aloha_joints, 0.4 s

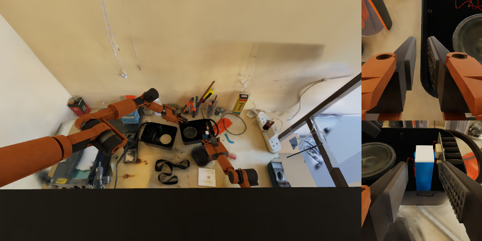R joints 89 -97 -96 -80 1 23 -9, 483 -149 74, 83 15 -53, 18 -98 0, 35. L joints -134 -108 126 -15 -64 42 80, 597 -28 54, 13 -66 -74, -98 -19 0, 12. Torso joints 37. Base. Camera 62 5 871, 55 0 -83, -1 -100 0
[-2.342, -1.890, 2.197, -0.260, -1.116, 0.730, 1.403, 0.17, 1.558, -1.693, -1.668, -1.399, 0.010, 0.393, -0.163, 0.48, 0.037, 0.000, 0.000, 0.000]

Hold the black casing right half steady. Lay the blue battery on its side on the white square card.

[-2.343, -1.891, 2.197, -0.260, -1.116, 0.732, 1.399, 0.00, 1.558, -1.693, -1.667, -1.397, 0.009, 0.390, -0.164, 0.09, 0.037, 0.000, 0.000, 0.000]
